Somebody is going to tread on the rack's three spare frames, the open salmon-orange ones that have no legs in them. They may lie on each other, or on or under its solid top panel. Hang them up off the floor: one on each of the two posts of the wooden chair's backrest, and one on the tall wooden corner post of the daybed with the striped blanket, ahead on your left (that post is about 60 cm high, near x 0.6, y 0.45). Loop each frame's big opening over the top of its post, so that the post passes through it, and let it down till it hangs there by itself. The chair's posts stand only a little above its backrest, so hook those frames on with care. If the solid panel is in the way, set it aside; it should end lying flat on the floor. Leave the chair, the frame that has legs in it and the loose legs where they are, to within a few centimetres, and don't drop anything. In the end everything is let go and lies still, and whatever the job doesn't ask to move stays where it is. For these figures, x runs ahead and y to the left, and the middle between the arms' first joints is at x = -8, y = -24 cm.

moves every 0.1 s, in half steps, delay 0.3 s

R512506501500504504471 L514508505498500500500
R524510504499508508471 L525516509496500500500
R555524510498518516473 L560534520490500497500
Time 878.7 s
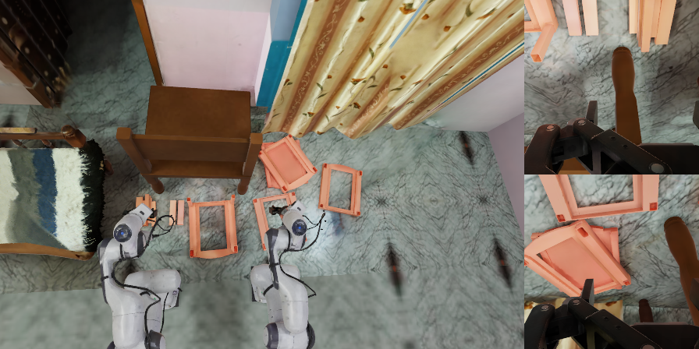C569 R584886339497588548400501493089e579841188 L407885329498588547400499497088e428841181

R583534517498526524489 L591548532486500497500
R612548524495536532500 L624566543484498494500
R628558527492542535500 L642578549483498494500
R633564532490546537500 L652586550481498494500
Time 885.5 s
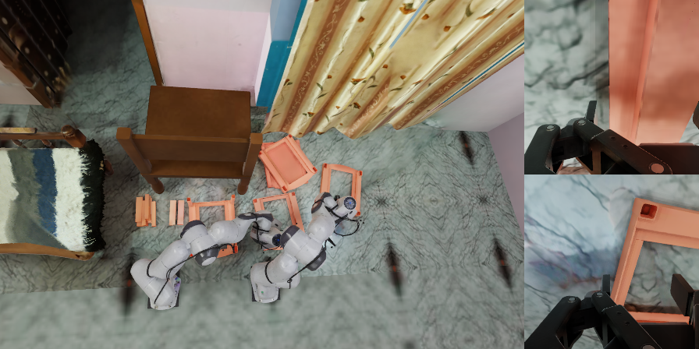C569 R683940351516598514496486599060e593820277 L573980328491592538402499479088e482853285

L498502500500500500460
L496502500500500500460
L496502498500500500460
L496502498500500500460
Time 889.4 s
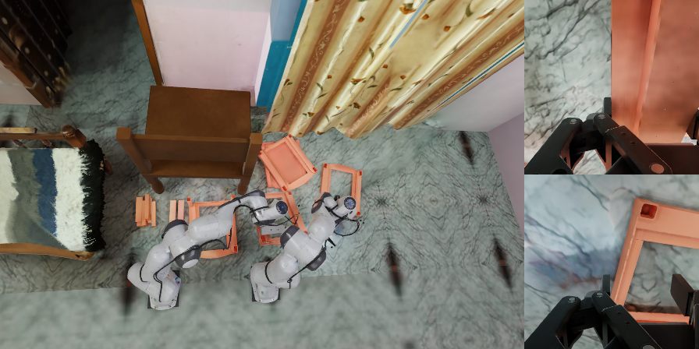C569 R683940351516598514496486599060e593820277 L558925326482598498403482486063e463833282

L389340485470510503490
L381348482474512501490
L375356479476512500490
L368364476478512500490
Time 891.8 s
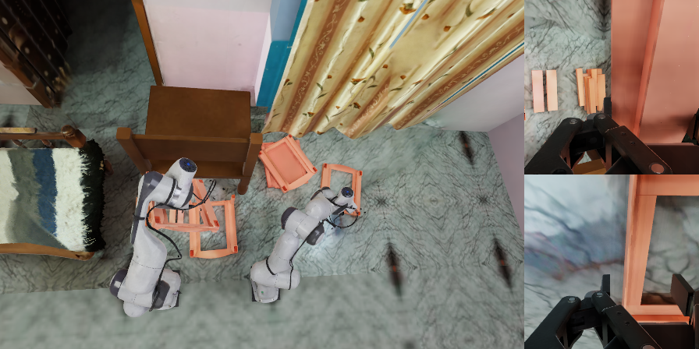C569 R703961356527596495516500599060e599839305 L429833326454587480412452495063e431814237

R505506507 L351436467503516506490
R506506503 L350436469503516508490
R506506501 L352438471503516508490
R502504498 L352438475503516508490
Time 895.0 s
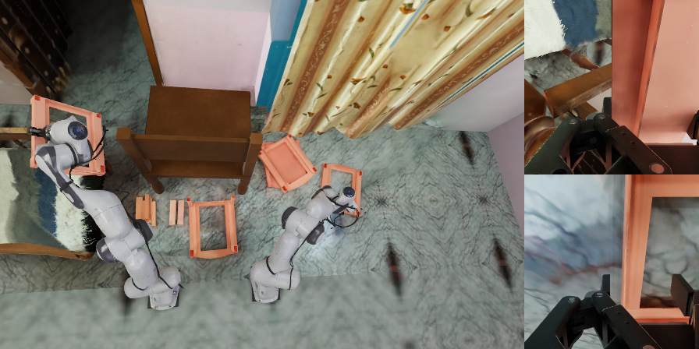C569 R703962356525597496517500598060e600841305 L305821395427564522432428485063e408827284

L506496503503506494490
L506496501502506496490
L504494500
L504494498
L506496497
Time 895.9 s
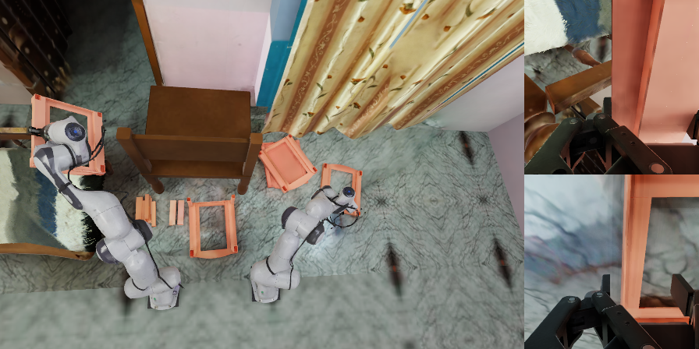C569 R702962357525597496517500598060e600840305 L305821396428565525431429486063e408827284

L504506500
L504504500
hold
hold
hold
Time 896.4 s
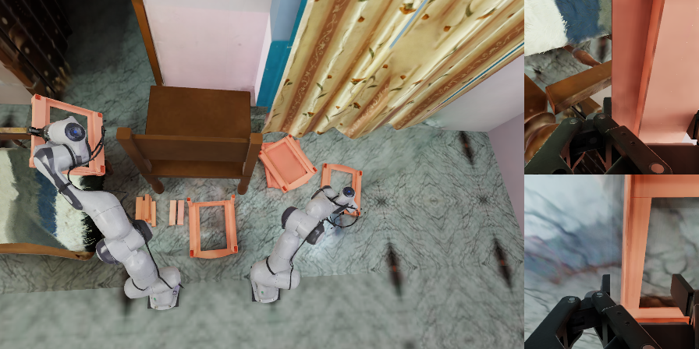C569 R702962357525597496517500598060e600840305 L305821396428565525431429486063e408826283

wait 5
R512520503 L500514500
R523540506 L502530498500500498490
R530566503 L504542498
R534588503 L506548497
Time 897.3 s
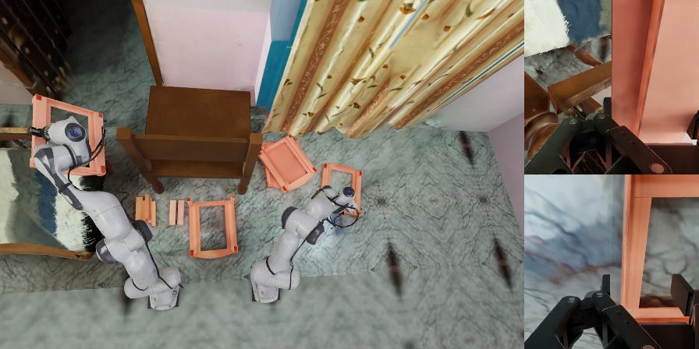C569 R702962357525597496517500598060e600841306 L306821396429565526430429486063e408826283

R534592503 L508550497502498498490
R532588505 L509548495
R525570509 L509538495
R519552512 L509530495
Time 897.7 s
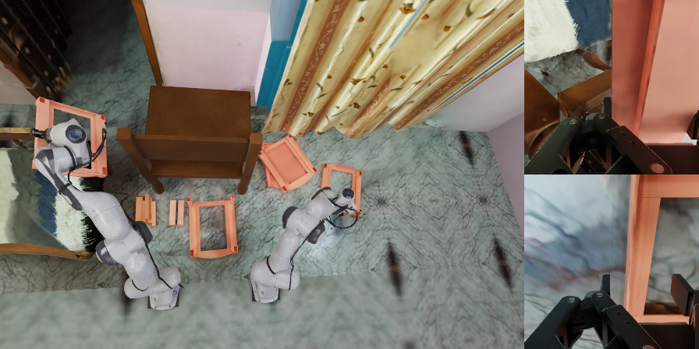C569 R704968355525597495517500599060e602843307 L306827396430567526429431488063e409825281

R515534514 L509524495
R512524515 L507520495
R512518515 L506520497
R513516513 L504520496
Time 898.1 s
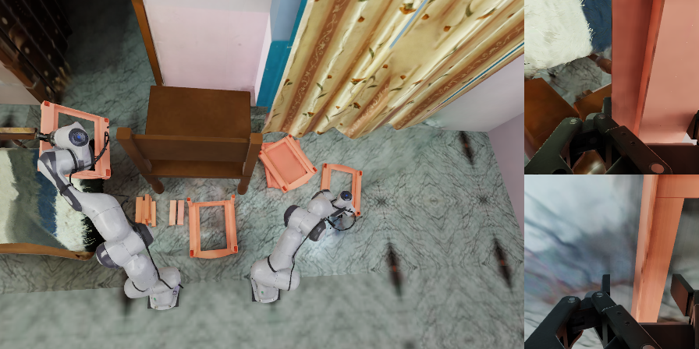C569 R705976354526596494517501599060e605848310 L307834396432568526428432488063e410823279

R513518513 L504520496
R513518513 L504520496
R513516511 L502510496
R511514507
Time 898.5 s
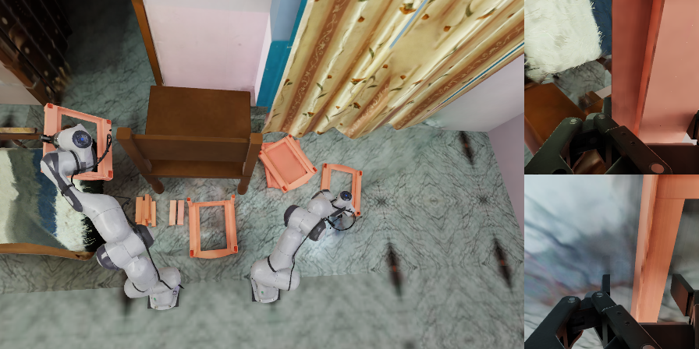C569 R706977354526597495517501599060e605849310 L309839396432568526428432488063e411822277

R506510505498500500460 L498496496
R502504502498500500460 L496496498
R498498502498500500460 L496496498
R494496499500500500460 L496496500
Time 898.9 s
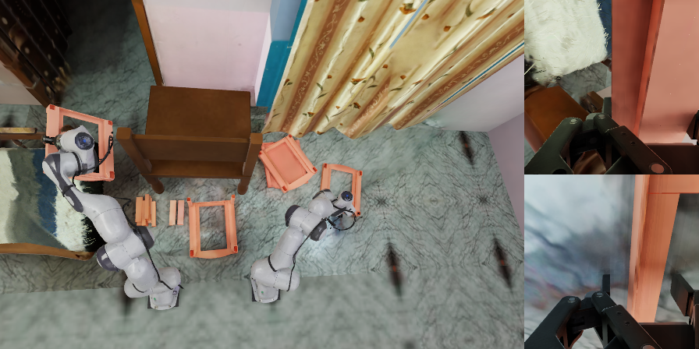C569 R707979355525597496517500598059e607850311 L309841396432568526428432488063e411822276

R494494497500500500473 L496496500
R494494497500500500473 L496496500
R494494497500500500473 L496496498
R494494497 L496498500
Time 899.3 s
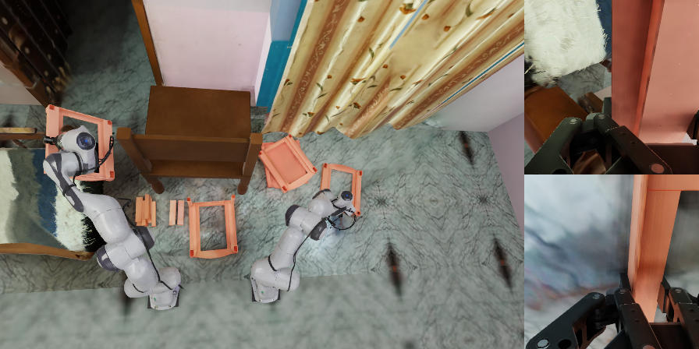C569 R708980356525597495517500599028e607852311 L309841396430567526429431487063e411822276

R494494497
R494494497
R494494497
R496494496
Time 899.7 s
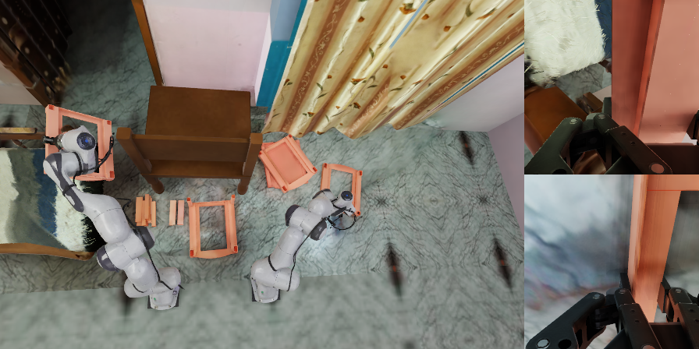C569 R708980356525597495517500599028e607852311 L309841396430567526429431486063e411822276

R497494494
R497494494
R496496496
R498496498
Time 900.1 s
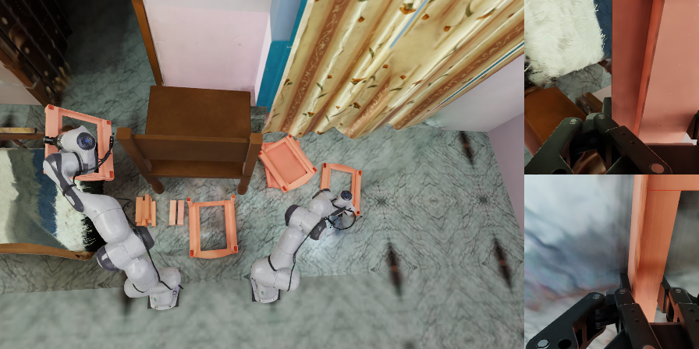C569 R707980356526597495516500599028e607852311 L309840396430567526429431486063e411822276

R498496500
hold
hold
hold
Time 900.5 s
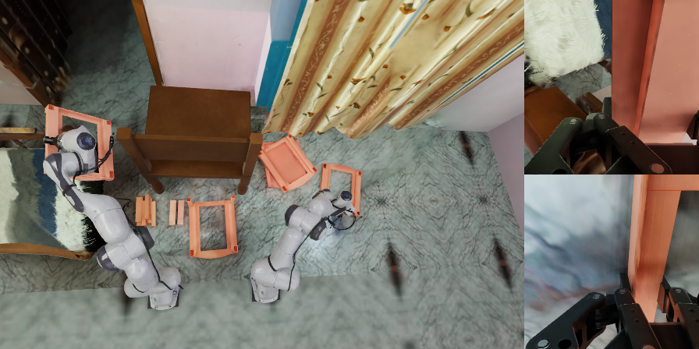C569 R707979355525597495517501599028e607851311 L309840396430567526429431486063e411822276

hold
hold
hold
R502486500 L500500500500500498525
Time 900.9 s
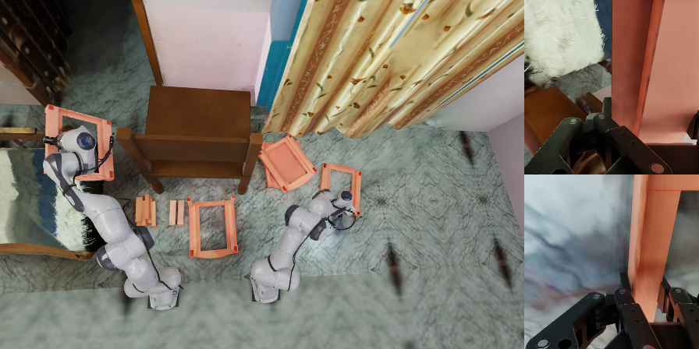C569 R707979355525597495517500599028e606851311 L309840396430567526429431486063e411822276

R500470500 L500500500500500498525
R492436501500500502490 L500500500500500498525
R480408498499500506490 L500500500500500498518
R456372495501500512490 L506494497500500498506
R437344491502498516490 L513486495
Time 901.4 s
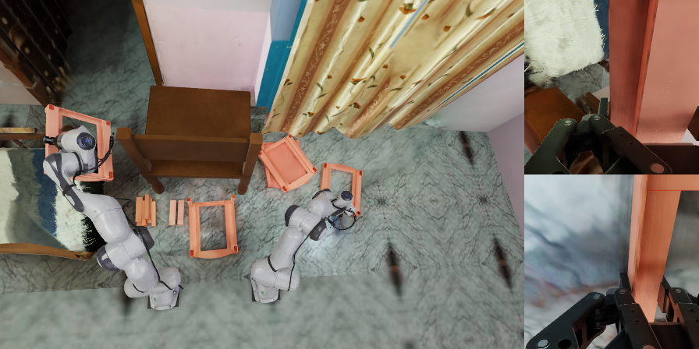C569 R707977356526597496517500599028e606849310 L309840396430567526429431486076e411822276

R415328487504498521490 L526466483503502494500
R399322486504498524490 L539448472507504493500
R387326482505498527490 L540422446514508483500
R385330482505498527490 L540408424521510476500
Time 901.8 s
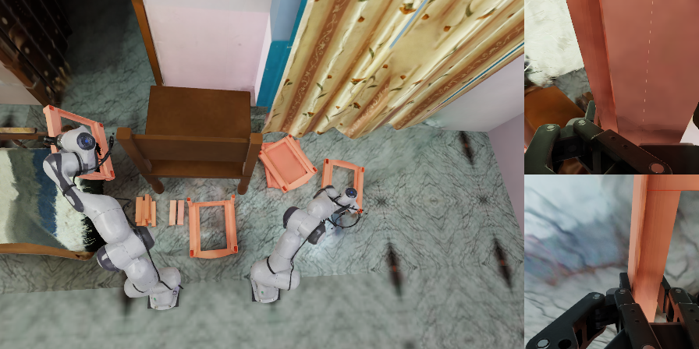C569 R703961357521598497517499599028e601840304 L309840396430566526429431486088e412821275

R385334482505498525490 L523402398525516470500
R387338480505498525490 L507404378530518467500
R387338480505498525490 L489414368532520467500
R389336481506498523490 L481424369533520469500
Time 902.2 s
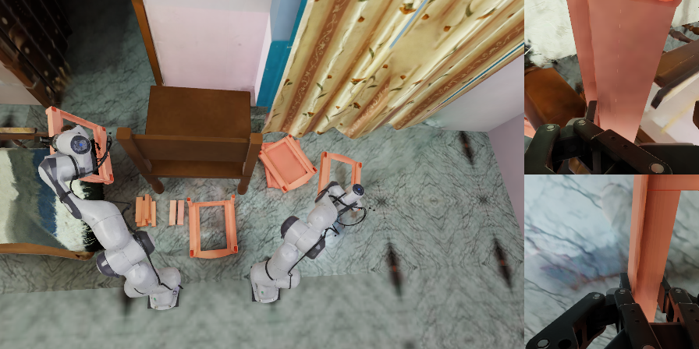C569 R687935356506600501516498599028e595825287 L313827391434567534425437481088e413819269

R394336479508498521490 L483440390531520475500
R395332481508498521490 L487452412526518479500
R397330481508498519490 L496470443520516484500
R399326482506498519490 L503482466513514487500
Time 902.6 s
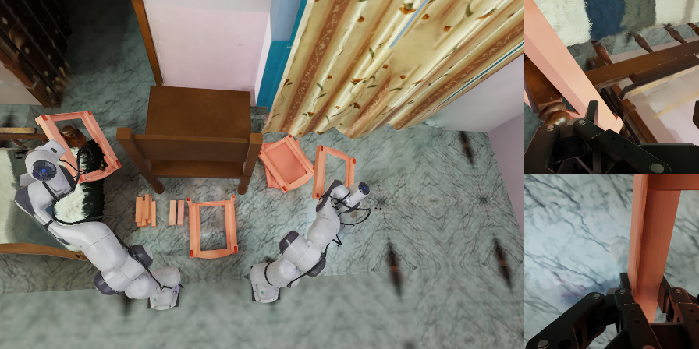C569 R668912354490599505514497599028e591817269 L310811371448569550415453476088e414815254

R401326482506498517490 L511496489505512492500
R401326484506498519490 L516504502500510496500
R401326486508500519490 L517506508498510498500
R399326488510500521490 L517506508498510498500
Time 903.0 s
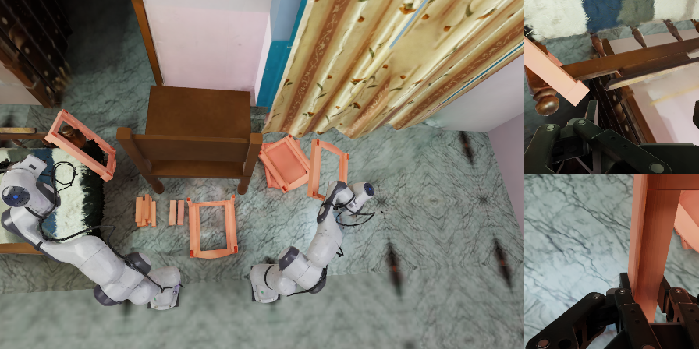C569 R650889350476597509512494599028e589814253 L306805360455566561411463475088e415814247

R397326487510502523490 L517506508498510498500
R395326487510502523490 L517506508498508498500
R395326487510500523490 L514506505498506498500
R395326487508500523490 L510502503
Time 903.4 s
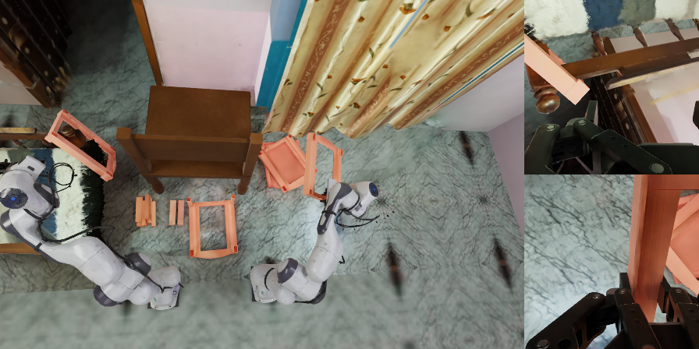C569 R634866346464592512510491599028e588814243 L306804360456566562410464475088e415814247

R395326485508500523490 L508500503
R395326485508500523490 L502500498
R395328485508500523490
R393330485508500523490
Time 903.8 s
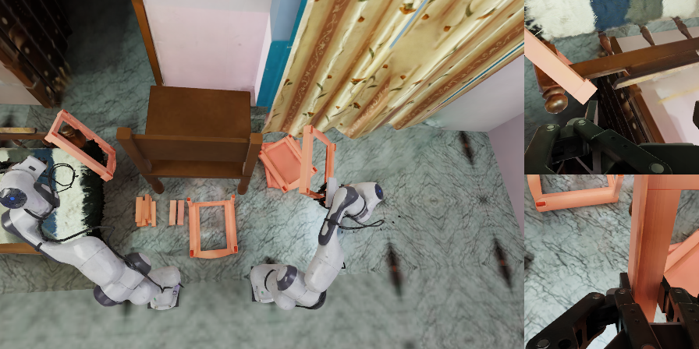C569 R617842342450585515509488599028e588815237 L308805361459567562409464478088e415814247

R393330485508500523490
R391332485506500523490
R389332485506500523490
R389334485506498523490
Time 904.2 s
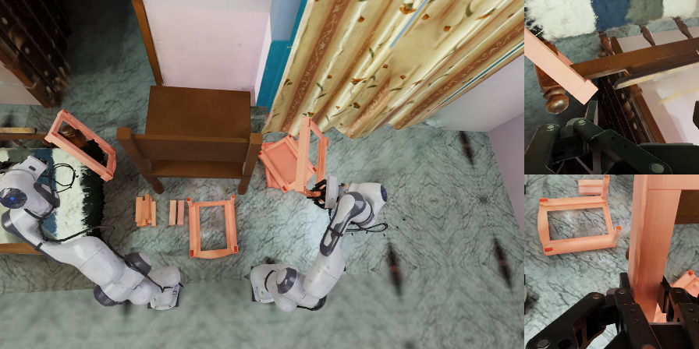C569 R601818337438576518509485598028e588815236 L308805361459567562409464478088e415814247

R387338488506498523490
R384340490506498523490
R380346496504498522490
R375350501504496522490
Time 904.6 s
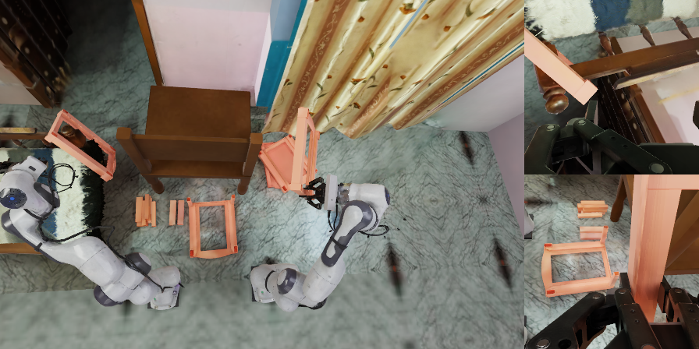C569 R584793332427565520509481598028e588815236 L308805361459567562409464478088e415814247

R368354511504496522490
R361358524504498522490
R350366533502498522490
R339372536502496522490
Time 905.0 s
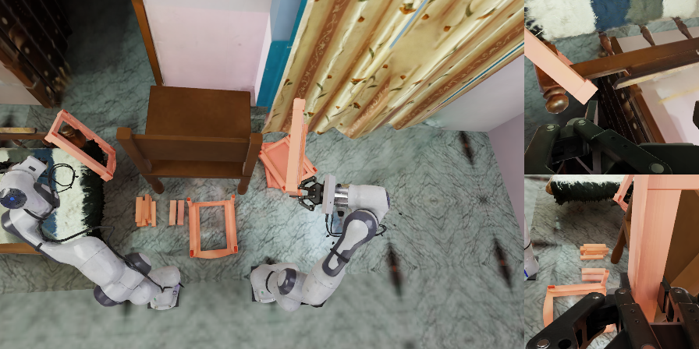C569 R567770325417552519509479597028e589815238 L308805360459567562409464478088e415814247

R329384541500494522490
R322394546498492524490
R314410551498492524490
R308420553496492524490
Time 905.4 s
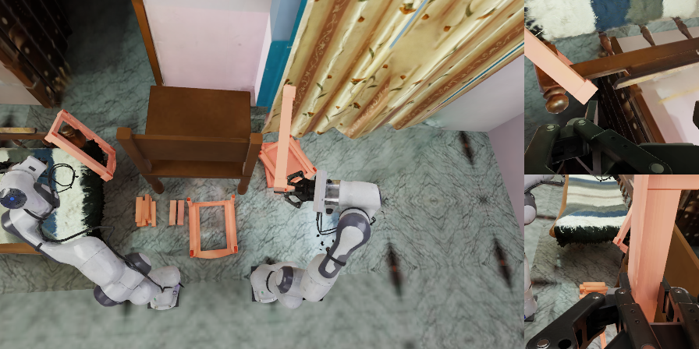C569 R547750324410539516508478597028e588814242 L308805360459567562409464478088e415814246

R304434552495490526490
R302442550493488525490
R300454548493488527490
R300464548493488527490
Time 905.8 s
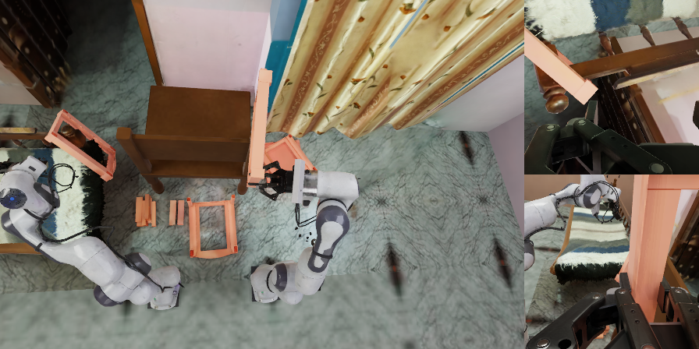C569 R521736326405528511505479598028e583814248 L308805360459567562409464478088e415814246

R298474544493488527490
R299484540493488527490
R299494534493490529490
R302502528493490529490
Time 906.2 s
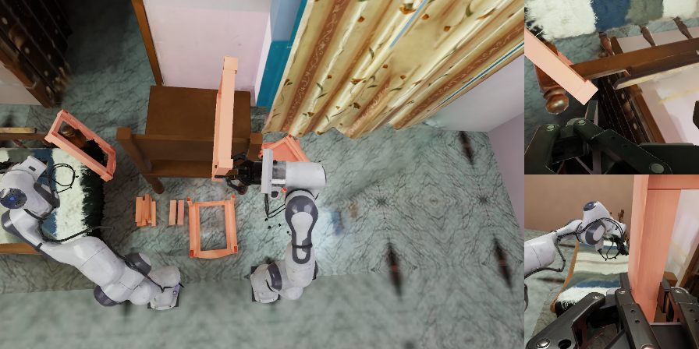C569 R493729329401515504501482598028e577813253 L308805360459567562409464478088e415814246

R303514522495490530490
R305522518497490530490
R309530517497492532490
R311536519497492532490
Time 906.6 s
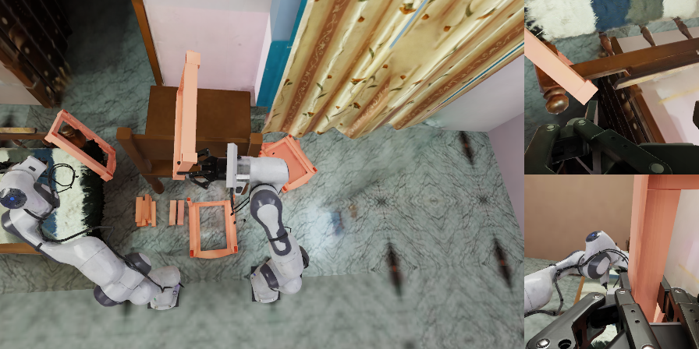C569 R463728329400502497497486599028e569814259 L308805360459567562409464478088e415814246

R313550521497494532490
R316558525497494532490
R327574537495496534490
R336582547493496533490
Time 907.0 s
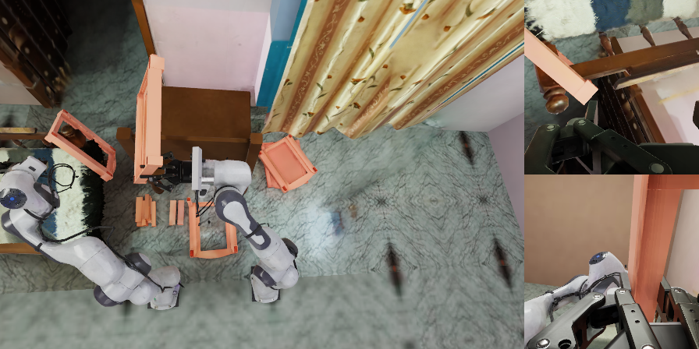C569 R434733326401488492494487599028e560816263 L308805360459567562409464478088e415814246

R360602568491500531490
R381618586489502531490
R419634602487504529490
R452644612487506525490
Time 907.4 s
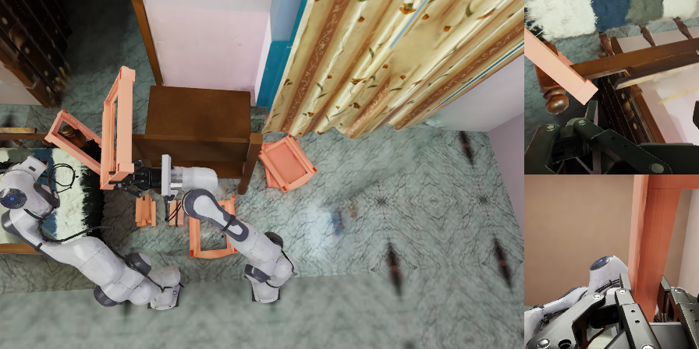C569 R408746325404475489491488599028e549820269 L308805360459567562409464478088e415814246

R493642608488508519490
R525632593488508517490
R547606569491508513490
R557586548493508509490
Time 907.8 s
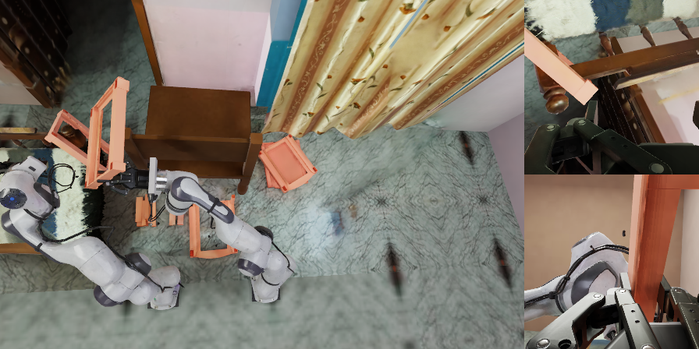C569 R393768334408462491493494600028e542825275 L308805360459567562409464478088e415814246

R558558526495508506490
R553536515498506504490
R541516510500506504490
R531504511
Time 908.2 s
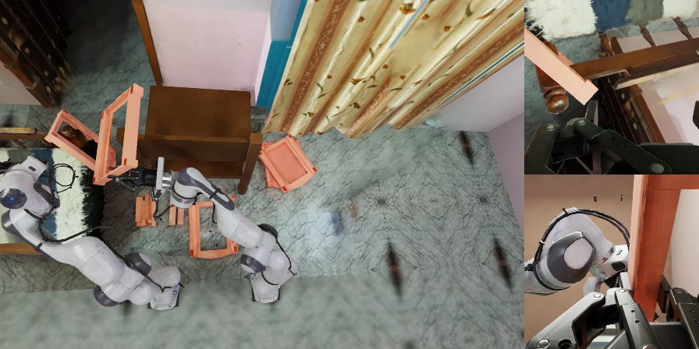C569 R396786343410456496496499600028e546824277 L308805360459567562409464478088e415814246

R522496516499504506490
R518494520499502506490
R518492524499502506490
R517490526501502506490
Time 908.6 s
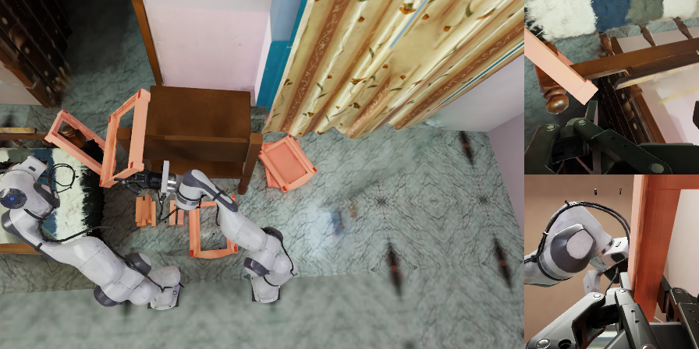C569 R399790342410457497497500600028e550821274 L308805360459567562409464479088e415814246

R514492524501502506490
R509494515
R501498506
R496500500
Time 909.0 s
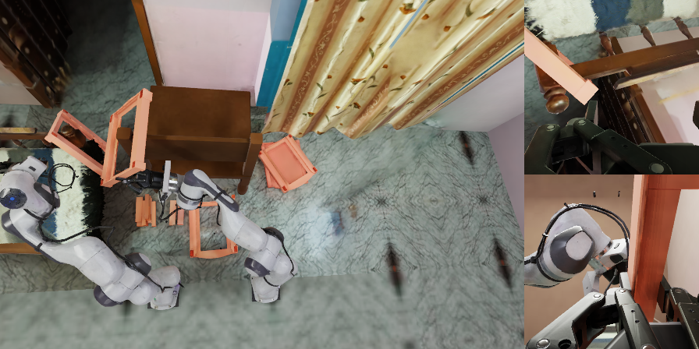C569 R401789344410456498498500600028e551821273 L308805361459567562409464479088e415814246

R494500497
R494500499
R496500502
R498500504
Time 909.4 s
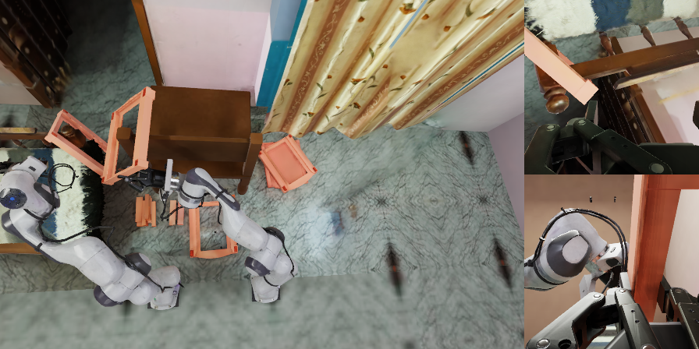C569 R402789345411454498498500600028e551821274 L308805360459567562409464479088e415814246

R498500504
R498500504
R498500504
R498500504
R494512503498502496490
R492524503499502494490
R490536503501502490490
R488544499501500488490
R488546497501500486490
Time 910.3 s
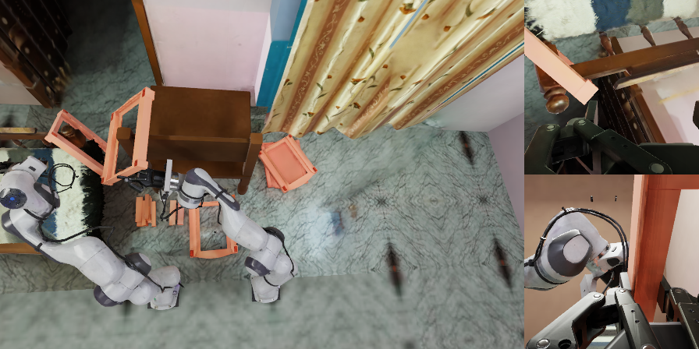C569 R402789345411455498498500600028e551821274 L308805360459567562409464479088e415814246

R488546495502500484490
R489542493504500480490
R491538491504500478490
R493534491504498478490
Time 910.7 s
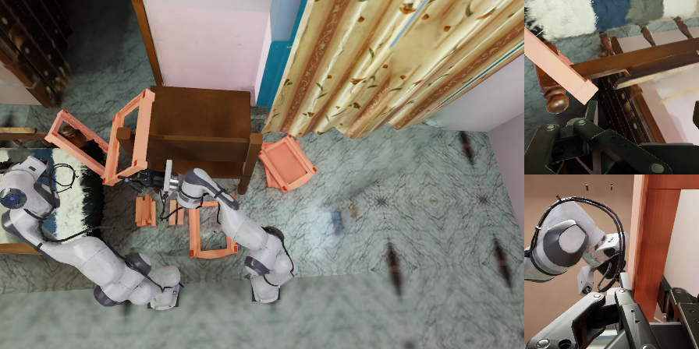C569 R401794346410457499499501600028e551821274 L308805360459567562409465479088e415814246

R497530492502498480490
R499530492500498480490
R499530492500498478490
R499524492500498482490
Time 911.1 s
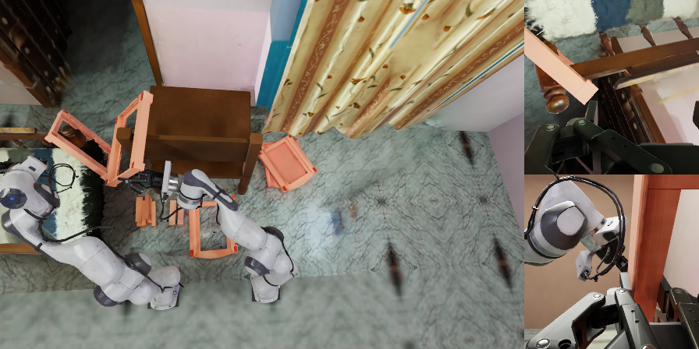C569 R399799346407463499499499600028e551821274 L308805360459567562409465478088e415814246

R501514490499498486490
R503508492499498490490
R503506492499498490490
R505506492499498492490
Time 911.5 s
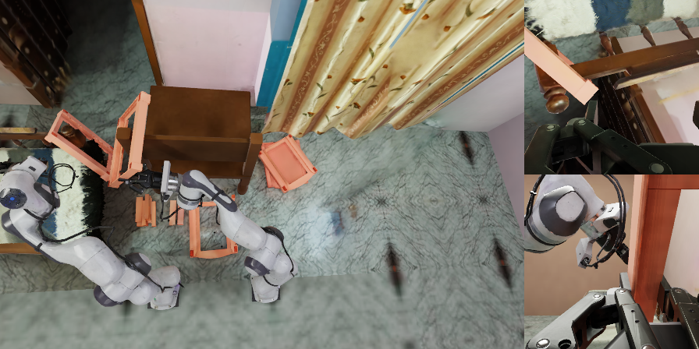C569 R399802346405469499499499600028e551821274 L308805361459567562409465478088e415814246

R505506492499498492490
R505504494499500492490
R505504494499500494490
R503502494
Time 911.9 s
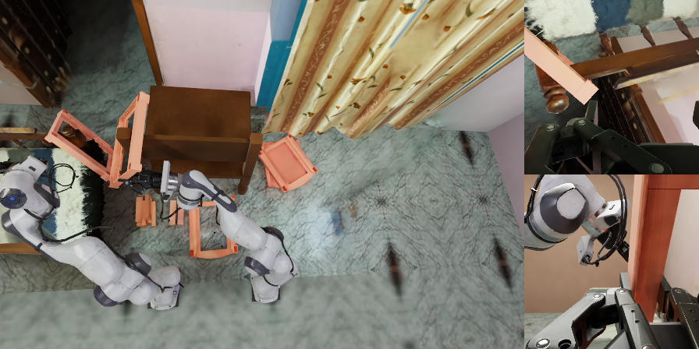C569 R399802346405470498498499600028e551821274 L308805361459567562409465478088e415814246

R502502496
R502504496
R502504498
R502504498
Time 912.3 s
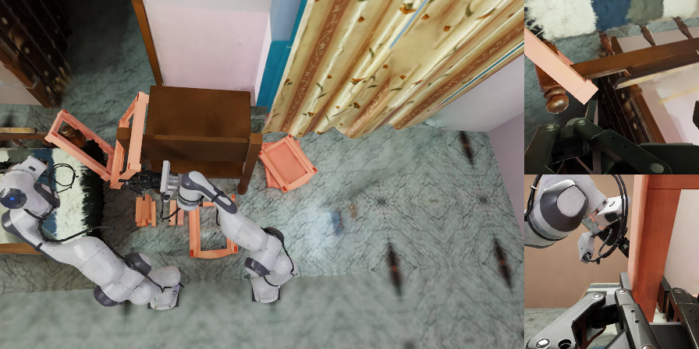C569 R399802345404472498498500600028e551821273 L308805361459567562409465478088e415814246

R502504498
hold
hold
hold
hold
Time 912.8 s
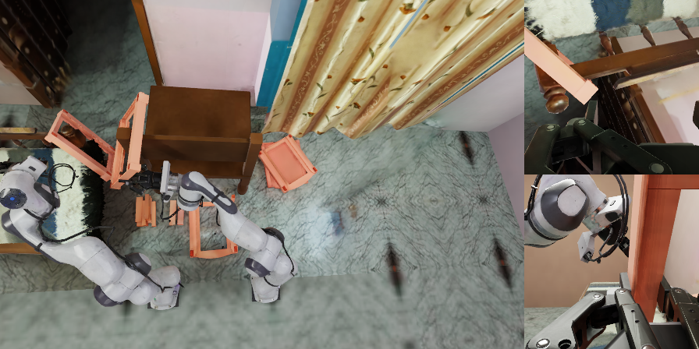C569 R399803345404473498498500600028e551821273 L308805361459567562409465478088e415814246

hold
R502506500500500496490
R504508500501500492490
R506510501501500492490
R506508501497500492490
R504504500497500494532
R502502500496500496532
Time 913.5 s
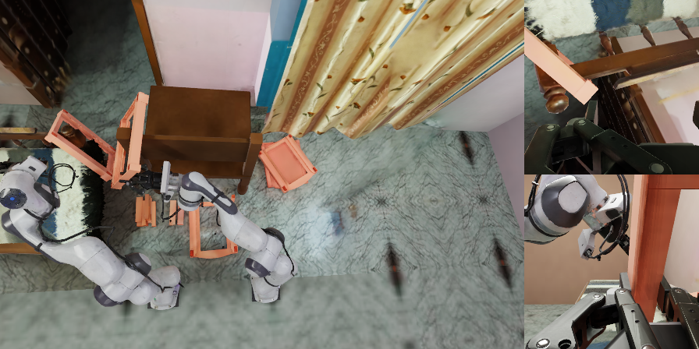C569 R399803345403474498498498600028e551820273 L308805361459567562409465478088e415814246

R502502502496500496532
R502502502496500498522
R502498504496502498510
R502496504
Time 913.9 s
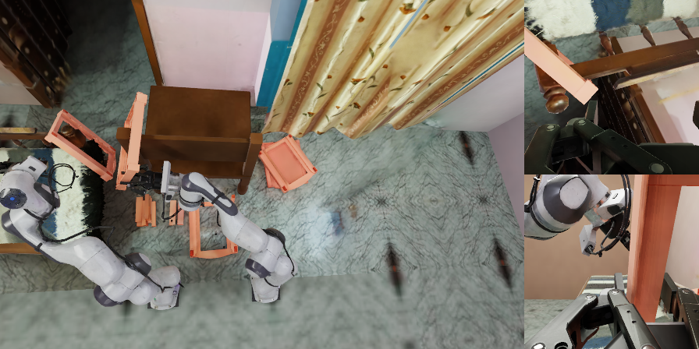C569 R400804344403476497498498600044e552820272 L308805361459567562409465478088e415814246

R502496502
R500496500
hold
hold
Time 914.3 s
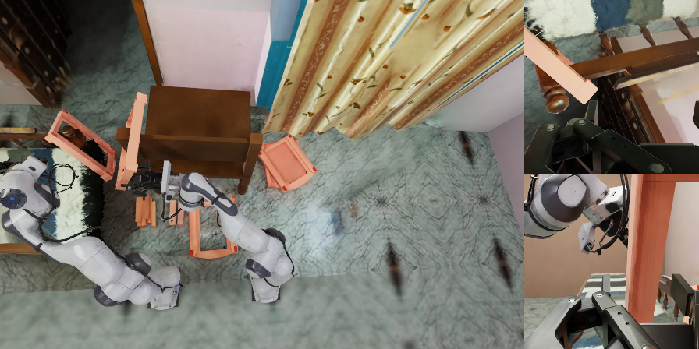C569 R400804345403477498498499600059e552820272 L308805361459567562409465478088e415814246

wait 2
R510504501
R522506502
R550514503
R576518500
R615530500498500498530
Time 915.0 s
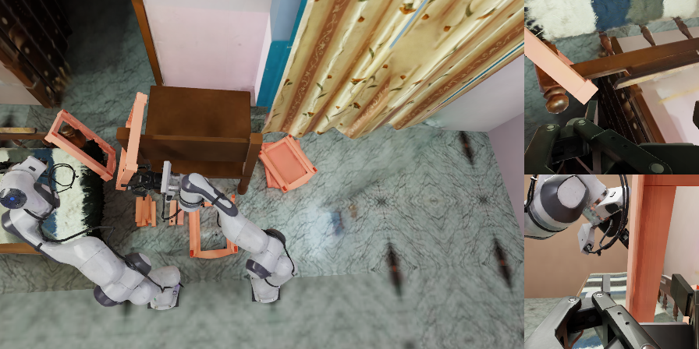C569 R400804345402478499499500600059e553820271 L308805361459567562409465478088e415814246

R643538499496502496530
R667548499493506491528
R681556497491508489515
R684566493489510487500
